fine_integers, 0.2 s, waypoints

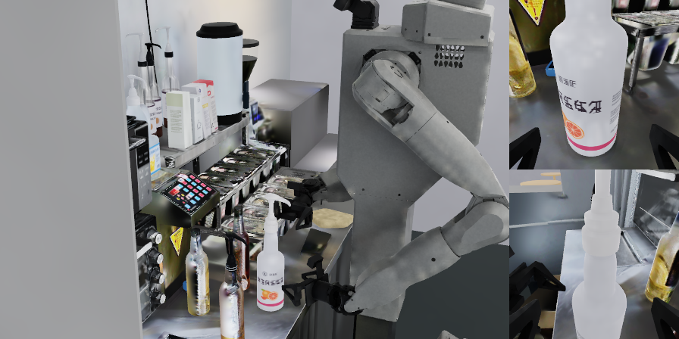R 293 97 254, 10 98 -17, 99 -11 0, 89. L 217 210 118, 91 -38 -14, -39 -92 0, 88. Camera -277 1739 1066, 36 -87 -34, -93 -38 0
29283,9711,25353,-14211,-12745,-11925,8902,21701,20987,11825,21545,-4370,18655,8799

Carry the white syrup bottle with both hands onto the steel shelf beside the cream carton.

29284,9714,25355,-14209,-12746,-11925,8902,21962,20969,11824,21567,-4320,18733,8799
